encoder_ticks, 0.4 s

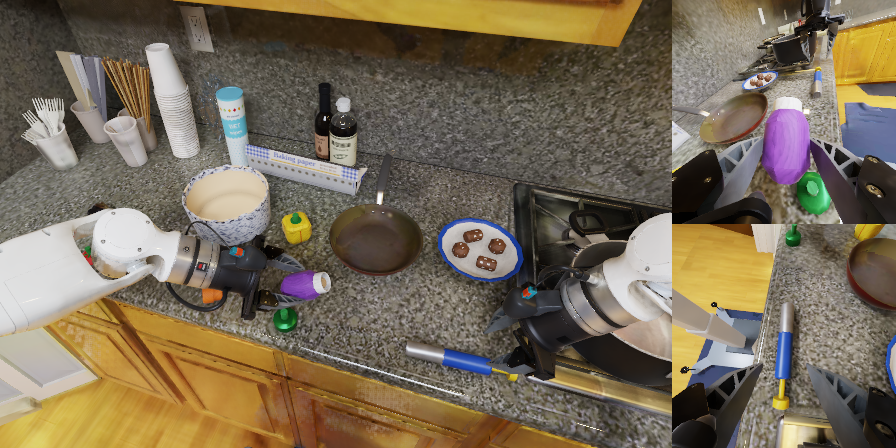R joints 43 -36 -52 -91 56 8 66, 423 -197 82, 1 46 -89, 100 0 1, 52. L joints -24 -18 39 -98 -61 -6 -45, 465 134 88, 27 -81 -52, -96 -17 -22, 50. Camera 87 -15 668, 68 15 -72, 21 -98 0
2534,1643,1460,1011,2686,2140,2803,52,1778,1846,2493,931,1354,1976,1541,50

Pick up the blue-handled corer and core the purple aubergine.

2523,1649,1453,1016,2678,2127,2800,52,1775,1843,2490,923,1351,1985,1548,8
